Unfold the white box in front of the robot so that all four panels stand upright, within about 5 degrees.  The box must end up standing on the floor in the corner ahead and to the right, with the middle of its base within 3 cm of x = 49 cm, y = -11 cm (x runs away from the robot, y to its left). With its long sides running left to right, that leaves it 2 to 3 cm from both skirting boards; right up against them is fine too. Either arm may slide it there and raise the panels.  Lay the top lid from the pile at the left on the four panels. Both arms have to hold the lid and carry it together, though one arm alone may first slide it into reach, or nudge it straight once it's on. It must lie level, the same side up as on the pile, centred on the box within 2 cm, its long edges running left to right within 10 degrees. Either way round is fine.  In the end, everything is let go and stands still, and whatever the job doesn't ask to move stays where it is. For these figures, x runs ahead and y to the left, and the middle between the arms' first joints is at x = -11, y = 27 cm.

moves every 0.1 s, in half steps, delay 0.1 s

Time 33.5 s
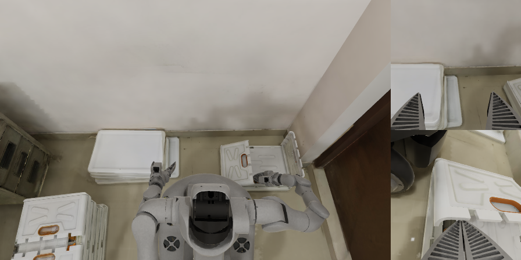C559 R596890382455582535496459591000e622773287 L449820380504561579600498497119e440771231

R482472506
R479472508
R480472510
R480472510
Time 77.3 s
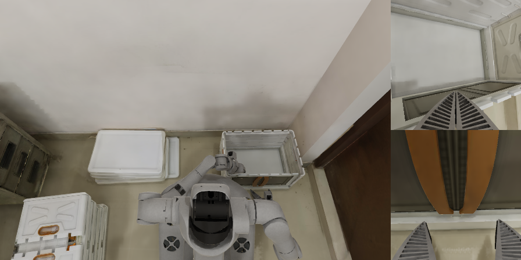C559 R611914364500567574600498502119e587789257 L576867383551584515586449494000e460787327

L498498507
L498498507503500500500
L496500505
L497502502
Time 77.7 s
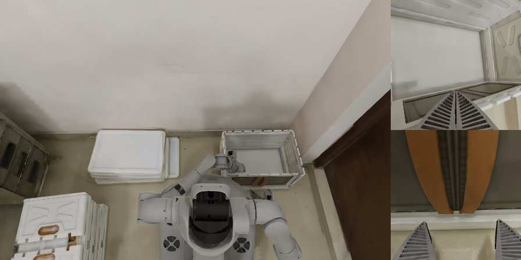C559 R611913364500567574600498502119e587789257 L576866384551584517586449493000e460787328

hold
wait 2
R490506497496500501500 L495492504503500500500
R479510496493500500500 L492480506507500502500
R471512494491498502500 L488476507510500503500
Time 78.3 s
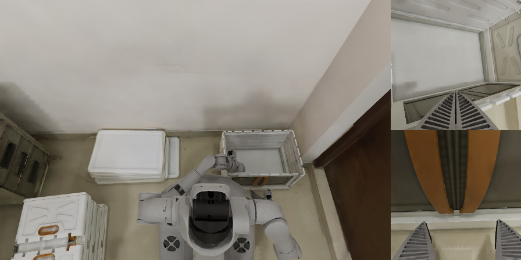C559 R610914365500568573600498501119e587789257 L576865385551584518586449492000e459788327

R466518488490498500500 L488474507508500501500
R466518488490498500500 L486476508508500501500
R463518488490496500500 L489476508508500501500
R463516488490496500500 L488476507510500503500
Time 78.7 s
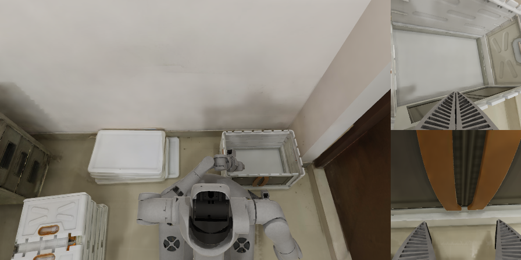C559 R606917364500573569600498501119e587788256 L574859387551583524586451489000e457789325

R470512490493498500500 L491482504507502502500
R480514493 L486486505507500502500
R482520493 L479484508510500503500e493510478
R484520499497498500500 L479482508510500503500e492512473
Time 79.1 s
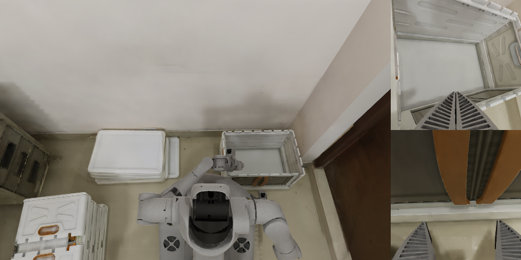C559 R603920363501575566600498501119e586789256 L571855389549582529587453486000e455790324

R482516506 L482484503508500501500
R485518504 L481482504508500501500
R484518502 L476484508510500503500
R481516504498496501500 L476484511511500504500
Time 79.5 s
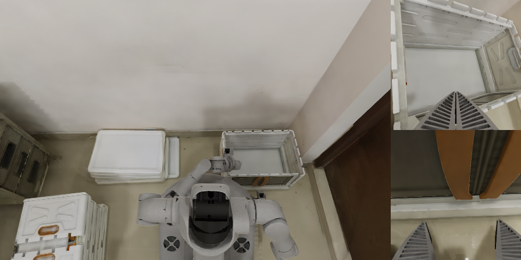C559 R602924363501576564600498501119e584790259 L568851390549580534587454483000e453791320

R484512505 L484490505507500502500e499508478
R486508505 L481494502507498502500e500510470
R486506505 L482492499510500503500
R486504508 L476492501511500502500
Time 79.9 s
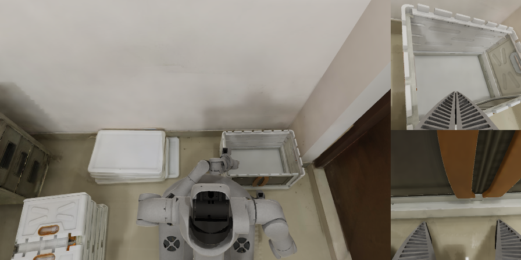C559 R601926364501577564600498501119e583791262 L563848392547579540588457481000e452793316

R486504508 L471494504512498503500
R486504508 L471494504512498503500e494512459
R486504508 L474492505510498503500e502512456
R487502510 L479496496510498503500
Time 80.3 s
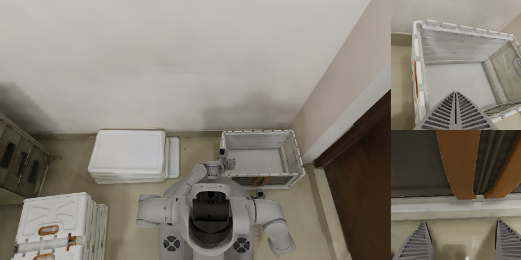C559 R601927365501577564600498501119e583792264 L557846395544576548590461479000e448794311

R487500510 L477494500511498502500
R487498510 L472496503510498503500
R486500508 L471496504511498504500e496508458
R486502508 L471494504512498503500e500508450
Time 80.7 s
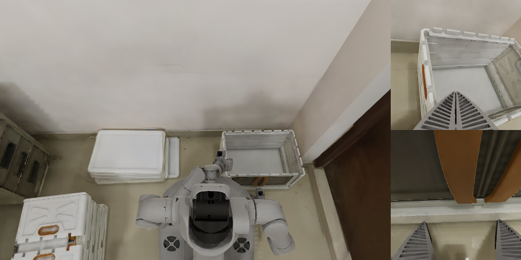C559 R601927367501577564600498501119e583793265 L551844397541572557591466477000e445795304

R488502507 L480498493508498501500
R487500510 L476498498510498503500
R488500511 L472496503511498504500
R490500513 L471496504511498504500e489502466
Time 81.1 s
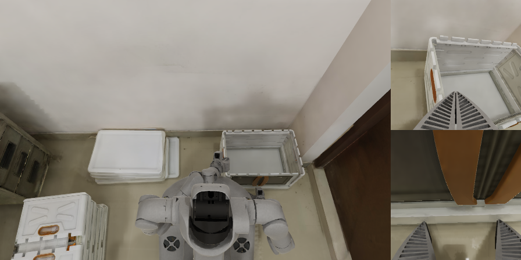C559 R601927368501577564600498502119e582793266 L547843396539568562592469476000e444796298

R489500516501500502500 L471496504512498503500e491502462
R489500516 L476498498510498503500
R491500514 L474498502510498503500
R492498516 L472496503510498503514
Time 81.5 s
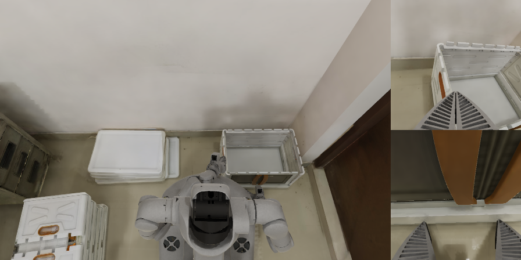C559 R601927371501577564600498501119e582794268 L540842398536563569593474475000e440796292

R492498516 L470498503508496504505e485498474
R490498517 L472496503507496502500e490498473
R492500519 L474496502507498502500
R490500517 L470496503508498504505
